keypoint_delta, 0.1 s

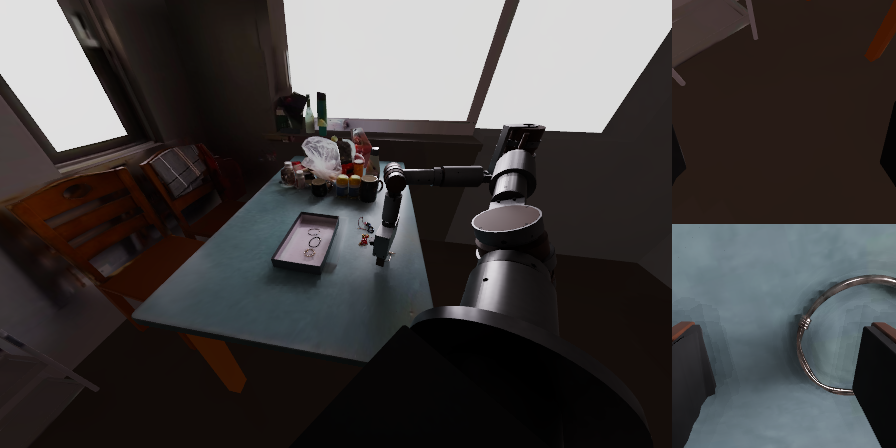R 164 541 556, -1 100 0, 42 0 91, 51. L -737 807 69, -50 65 56, 75 0 67, 72. Base. Head -41 35. Camera 567, 0 58 81, 100 0 0

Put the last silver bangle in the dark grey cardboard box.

R501505500504500502500501494 L500500500500500500500500500 E501500
